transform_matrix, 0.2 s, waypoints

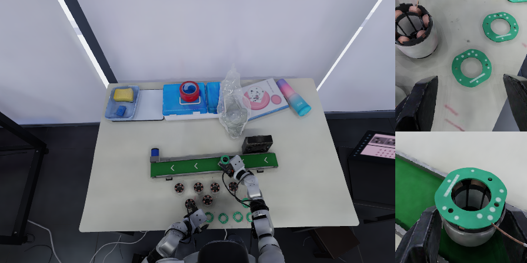R 427 -59 57, 72 55 -42, 61 -80 -1, 44. L 182 44 38, 37 -62 -69, -85 -52 1, 53. Camera 51 51 1084, 46 1 -89, 0 -100 -2
right matrix: 0.342 0.606 0.718 0.427 0.247 -0.795 0.554 -0.059 0.907 -0.012 -0.421 0.057; gripper: 0.044
left matrix: 0.370 -0.852 0.371 0.182 -0.587 -0.524 -0.618 0.044 0.720 0.011 -0.693 0.038; gripper: 0.053

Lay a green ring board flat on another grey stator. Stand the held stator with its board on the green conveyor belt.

right matrix: 0.355 0.599 0.718 0.427 0.260 -0.801 0.539 -0.059 0.898 -0.004 -0.440 0.053; gripper: 0.032
left matrix: 0.369 -0.859 0.354 0.178 -0.595 -0.511 -0.621 0.044 0.714 0.018 -0.699 0.036; gripper: 0.054
